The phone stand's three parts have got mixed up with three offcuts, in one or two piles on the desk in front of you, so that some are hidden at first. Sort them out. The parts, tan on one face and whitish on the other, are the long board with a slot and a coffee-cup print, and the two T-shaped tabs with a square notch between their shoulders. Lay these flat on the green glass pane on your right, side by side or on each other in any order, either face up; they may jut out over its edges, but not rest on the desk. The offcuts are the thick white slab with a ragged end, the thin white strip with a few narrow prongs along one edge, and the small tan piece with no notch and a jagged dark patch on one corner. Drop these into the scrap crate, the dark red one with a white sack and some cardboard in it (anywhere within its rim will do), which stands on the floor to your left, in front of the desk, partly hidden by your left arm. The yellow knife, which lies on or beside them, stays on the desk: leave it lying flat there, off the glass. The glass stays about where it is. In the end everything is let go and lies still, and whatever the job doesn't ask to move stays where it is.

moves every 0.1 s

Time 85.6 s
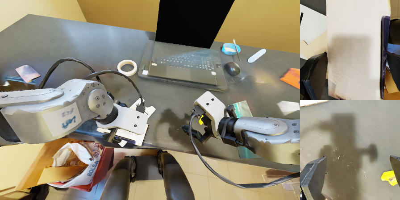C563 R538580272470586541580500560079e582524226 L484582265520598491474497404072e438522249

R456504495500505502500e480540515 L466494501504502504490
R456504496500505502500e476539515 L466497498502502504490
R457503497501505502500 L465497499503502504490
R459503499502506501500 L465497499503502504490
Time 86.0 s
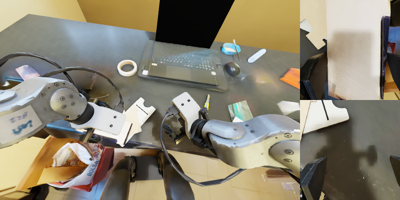C563 R525581273471584545584501554079e575535231 L471581265515599494475498403072e432517242

R458505497501505501500 L465498498502502504490
R457505497501505501500 L464499498502502505490
R457505498501505501500 L463499499502502505490
R456505498502505502500 L463499498502502505490
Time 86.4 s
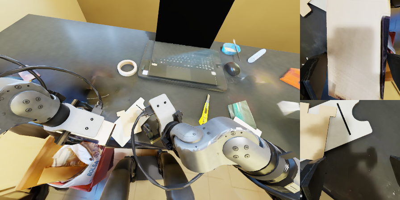C563 R511583273474584548588501547079e563545235 L457580265508600496476498403072e426513235

R457504499503506501500 L462500498502501505490
R457504500504506501500 L462501496502501506490
R457503501504505501500 L462502496502501506490
R459504501504505501500 L462503494502501506490
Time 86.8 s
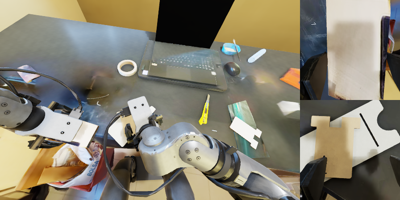C563 R497586273477583551592501538079e549551237 L443580263502600498477498403072e424510228

R461503502504505500500 L463503493502501505490
R471500500504502501500 L461504491502500506490
R484497499503500501500e485503496 L462505490502500506490
R492495499503498501500e494502496 L462506488502500506490
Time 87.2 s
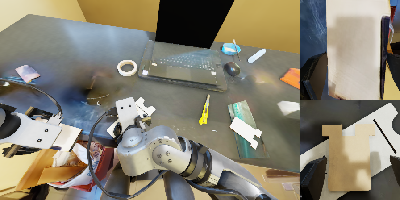C563 R489588274482582555595499532079e540552236 L427582260494600501478499402072e423507222

R491494498502497502500 L462506486501500506490
R491494498502497502500 L462507484501500506490
R490494496501497502500 L463508483501500506490
R490494496501497502500 L464509481501500506490
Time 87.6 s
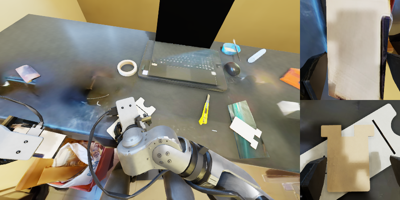C563 R489588275483581555595498532079e540553236 L415584254487599502479500402072e422506219

R490494496501497502500 L464510479501500507490
R489494496501497502500 L464510477501499507490
R489494496501497503500 L465510476501499507490
R489494496501497503500 L465511474501499507490
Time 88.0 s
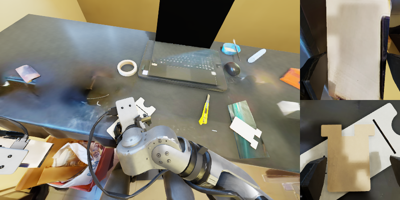C563 R489588275483582555595498532079e540553236 L405587249481598504480500402072e422506217

R490493496501497503500 L466512473500499507490
R490493496501497502500 L466512471500498507490
R490493496501497502500 L467513471500499506490
R490493496502496502500 L468513469500499506490
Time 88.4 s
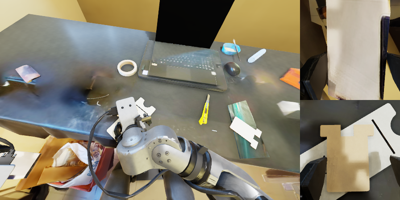C563 R490588275483582555595498531079e540553236 L392592239473596506482501402072e422508217

R489493496502496503500 L468512470499499506490
R489493496502496503500e494502495 L477507477499499505490
R489493496501497503500e494502495 L481505481499498504490
R489492497502497503500 L482505481499498504490
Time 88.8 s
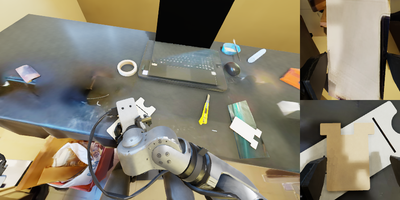C563 R490588274483582555595498531079e539553234 L385595234469595507482502402072e422511218

R489492498502497503500 L486504483498499503514
R488492497502496503500 L491501488498499502508e499504495
R488492496502496503500 L495499491498499502506
R489492496502496503500 L496498497
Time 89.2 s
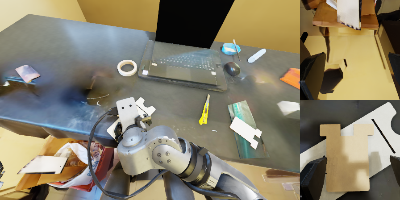C563 R490588275483582555595498532079e539553234 L384597231468595506484501401078e422513217

R489492496502497503500 L495497501
R489493496502497503500 L495498495
R489493496501497502500 L498492495
R488493496501496503500 L500487496
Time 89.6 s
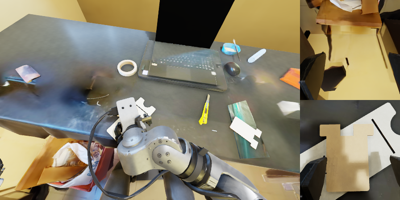C563 R490588275483582555595498531079e539553234 L384596232467594507484502401078e422513217

R488493496501496503500 L501486496
R489493497502497503500 L502490496
R489493497502497502500 L501492496
R489493496502497503500 L500491496
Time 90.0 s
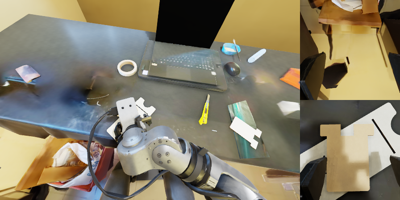C563 R490588275483582555595498532079e539553234 L385592233467594507484502401078e422508216

R489493496501497503500 L500491496
R489492497502497503500 L500491496
R489493496501496502500 L501493497
R489493496501496502500 L499495496
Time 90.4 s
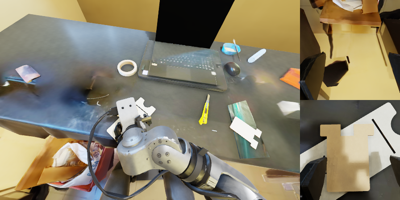C563 R490588275483582555595498532079e539553234 L386589233467594507483502401078e422506215

R489493496501496503500 L499497496
R489493497502497503500 L497498495
R489492497502497503500e494501497 L496498495
R489492497502497503500 L496499495
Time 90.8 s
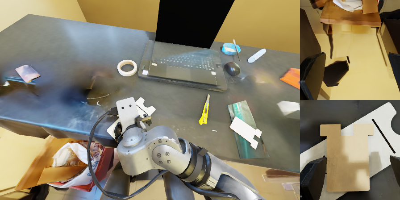C563 R490588274483582555595498531079e539553234 L387589234468594507483501401078e422506215

R489492497502497503500 L496499495
R489492497502496503500 L496499495
R488492496502496503500 L496499495
R488492496502496503500 L496499495
